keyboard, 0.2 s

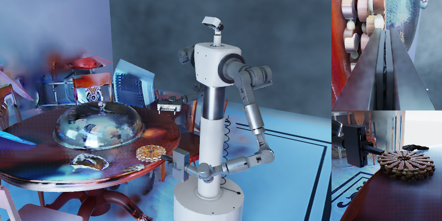R 10 724 1950, -14 0 -99, -99 0 14, 93. L -12 850 1553, -72 0 70, 0 -100 1, 0. Camera 882, 0 34 94, 100 0 0

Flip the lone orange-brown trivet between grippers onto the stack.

R> w7 L> a8 w8
